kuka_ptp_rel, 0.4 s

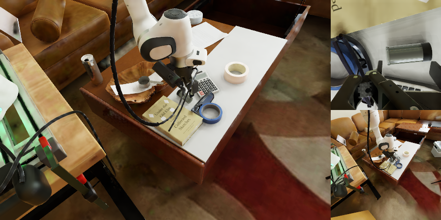R joints -10 73 -3 -97 14 175 -17, 564 -156 60, 7 -4 -100, 15 99 -3, 72. Camera 141 -592 699, 36 51 -78, 75 -65 -9

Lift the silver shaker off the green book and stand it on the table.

PTP_REL {A1 17.91, A2 4.08, A3 -10.74, A4 -0.95, A5 16.55, A6 3.85, A7 24.12}
GRIP(61.2)
